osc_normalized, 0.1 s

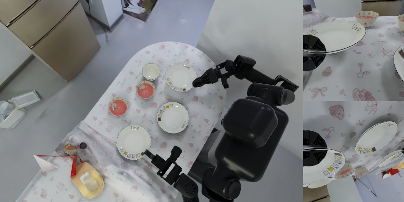R 315 -232 82, 54 70 -46, 65 0 76, 5. L 337 285 73, 75 -7 -66, -66 6 -75, 5. Camera 285 313 1278, 16 -24 -96, -84 -55 0

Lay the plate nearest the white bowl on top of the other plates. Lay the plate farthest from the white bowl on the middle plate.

[0.000, 0.003, -0.001, 0.000, 0.000, 0.000, 1.00, 0.000, 0.000, 0.000, 0.000, 0.000, 0.000, 1.00]
